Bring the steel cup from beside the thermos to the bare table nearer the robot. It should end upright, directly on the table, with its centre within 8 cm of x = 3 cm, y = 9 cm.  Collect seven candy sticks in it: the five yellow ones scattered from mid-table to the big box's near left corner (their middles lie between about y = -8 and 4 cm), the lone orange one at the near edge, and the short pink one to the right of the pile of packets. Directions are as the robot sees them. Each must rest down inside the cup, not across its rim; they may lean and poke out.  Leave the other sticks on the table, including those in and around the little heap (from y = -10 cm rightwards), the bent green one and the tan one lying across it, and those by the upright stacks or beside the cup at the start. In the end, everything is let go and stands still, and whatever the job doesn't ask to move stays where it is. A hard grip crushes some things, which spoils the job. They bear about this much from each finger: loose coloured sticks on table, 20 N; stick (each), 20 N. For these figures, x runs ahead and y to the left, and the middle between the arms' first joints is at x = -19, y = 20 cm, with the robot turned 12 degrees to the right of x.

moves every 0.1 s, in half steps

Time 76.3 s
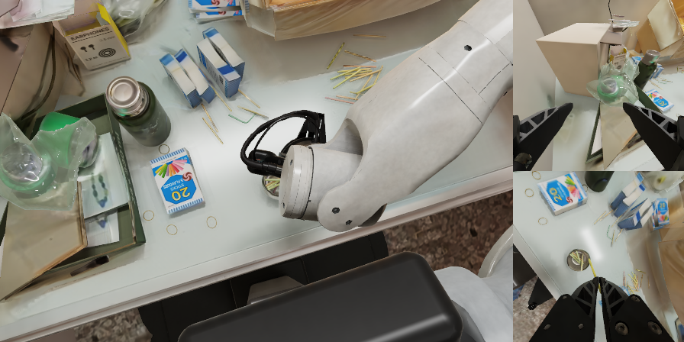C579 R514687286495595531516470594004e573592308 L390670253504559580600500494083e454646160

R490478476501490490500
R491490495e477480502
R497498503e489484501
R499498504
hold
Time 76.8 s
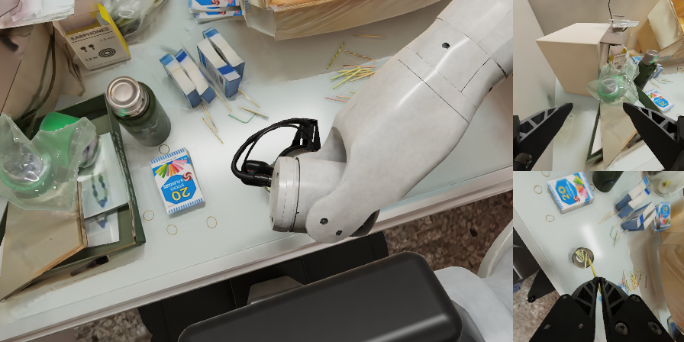C579 R514685284497595531512469594004e566590310 L390670253504559580600500494083e454646160

R498498501
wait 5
R497528503e489518503
R494596507499502498500e470564504
R505652497e460602501
R516634488497500495500e470590496
R516566488e487546496
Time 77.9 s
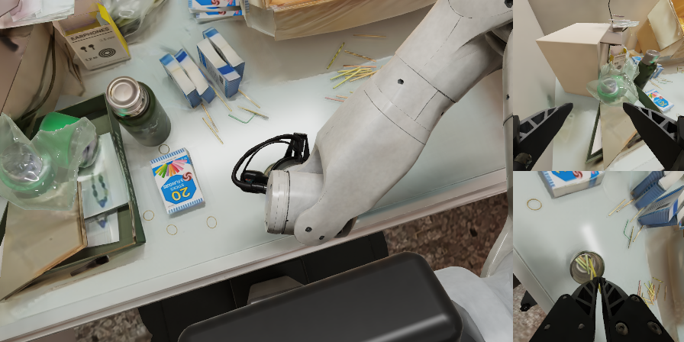C579 R513708285497595532512469594004e560603310 L390670253504559580600500494083e454646160

R506518493
hold
hold
hold
hold
R500498500500500500517
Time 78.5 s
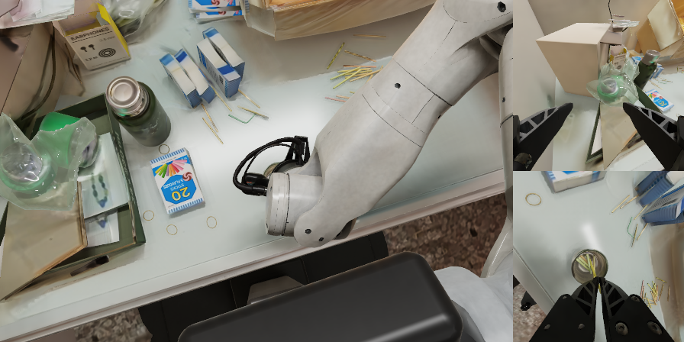C579 R513709284497595531512469594004e560605309 L390670253504559580600500494083e454646160

R500494500500500500517
R502482501500500500509
R502474501
R510454509
R521438514e531436502
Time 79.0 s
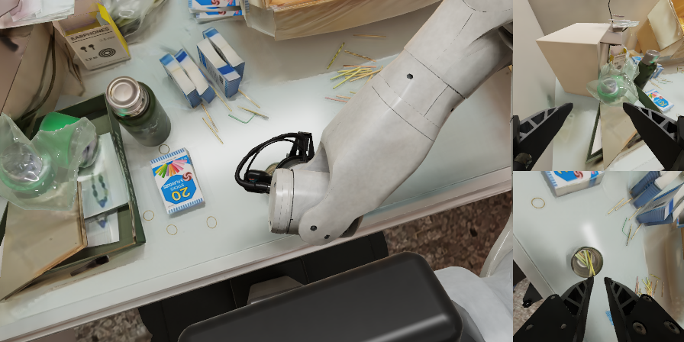C579 R514704284498595531512470595020e562601310 L390670253504559580600500494083e454646160

R540438528e557426495
R556446536
R554460531
R543468524
R523482513
